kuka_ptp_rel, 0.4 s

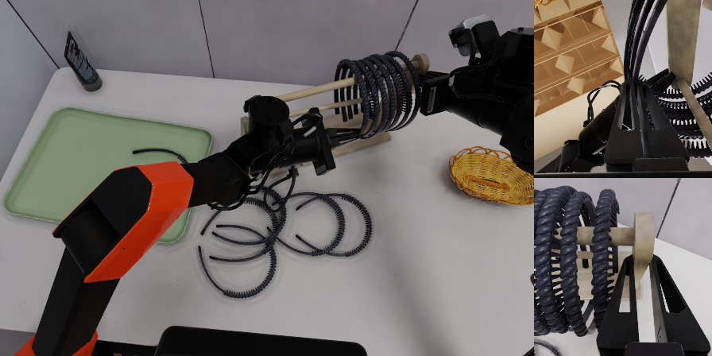R joints 8 109 -95 15 15 -8, 501 -218 215, 78 36 -51, 42 -91 0, 11. L joints -42 130 -86 -37 -25 -157, 418 -121 152, 40 -90 -14, 89 35 29, 2. Camera 67 -3 657, 44 5 -89, 11 -99 0

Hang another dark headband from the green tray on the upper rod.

R: GRIP(0.0)
L: PTP_REL {A1 0.05, A2 0.00, A3 0.27, A4 -0.60, A5 -0.06, A6 -0.35}
L: GRIP(17.2)
